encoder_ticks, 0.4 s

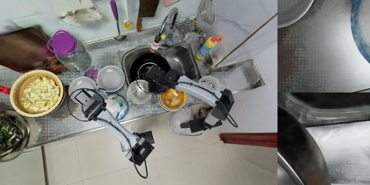R joints 43 104 89 -59 -13 57, 265 74 155, 4 35 -94, -20 -92 -35, 3. L joints 34 80 73 -63 -1 62, 250 405 198, 27 21 -94, -42 -85 -32, 46. Camera 56 207 1085, 23 -6 -97, -25 -97 0
2542,3232,3061,1375,1901,2700,3,2440,2953,2881,1326,2034,2755,46

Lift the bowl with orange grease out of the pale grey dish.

2446,3127,2981,1355,1864,2594,0,2332,2960,2881,1267,2050,2625,46
